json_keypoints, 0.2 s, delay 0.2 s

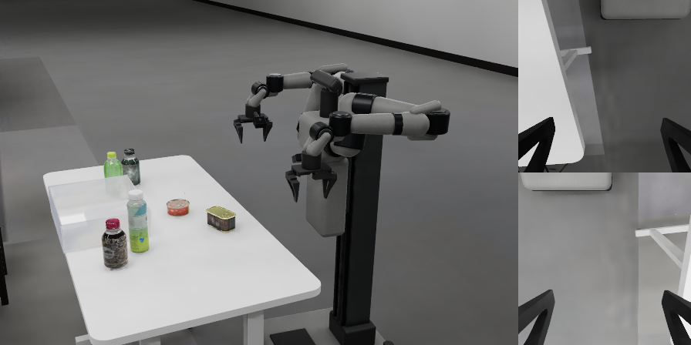R 205 -298 151, 0 0 -100, 100 0 0, 89. L 206 293 150, 0 1 -100, -100 0 0, 89. Base. Camera 834 1814 821, -28 -90 -34, -96 30 0
{"right": {"points": [204.4, -297.6, 271.0, 150.1, -297.7, 150.9, 259.4, -298.1, 151.2]}, "left": {"points": [206.5, 292.7, 269.8, 151.5, 293.4, 150.0, 260.5, 293.2, 149.6]}, "base": [0.0, 0.0, 0.000]}

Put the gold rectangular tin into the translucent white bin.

{"right": {"points": [204.5, -297.6, 271.0, 150.6, -297.7, 150.9, 259.1, -298.2, 151.2]}, "left": {"points": [206.5, 292.5, 269.7, 151.5, 293.4, 149.9, 260.5, 293.0, 149.5]}, "base": [18.3, -7.6, 0.000]}
